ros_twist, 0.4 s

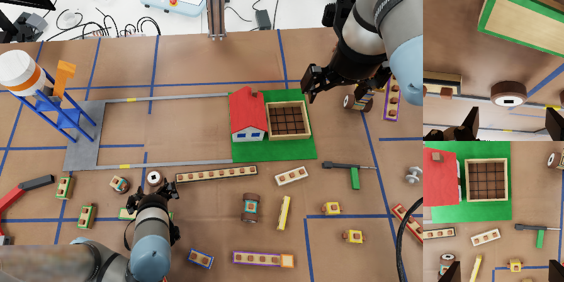R 502 -246 335, 2 -4 -100, 1 -100 4, 87. L 402 192 50, 67 22 -71, -31 95 0, 72. Camera 192 -19 828, 41 5 -91, 0 -100 -5

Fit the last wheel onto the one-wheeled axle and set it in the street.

right_twist: {linear: {x: 0.000, y: 0.000, z: 0.000}, angular: {x: 0.00, y: 0.00, z: 0.00}}
right_gripper: {position: 0.087}
left_twist: {linear: {x: 0.022, y: 0.008, z: -0.025}, angular: {x: 0.00, y: 0.00, z: 0.00}}
left_gripper: {position: 0.072}
